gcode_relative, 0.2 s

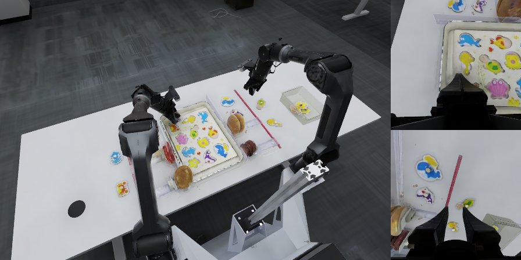R 403 -325 96, -1 -4 -100, 27 -96 4, 31. L 460 47 44, 0 -55 -84, -100 -3 2, 0. Camera -97 217 748, 52 -24 -82, -43 -90 0

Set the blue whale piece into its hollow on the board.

T1 G91 G1 X29.8 Y36.9 Z-15.9 A0.7 B-0.1 C3.8 S31.9
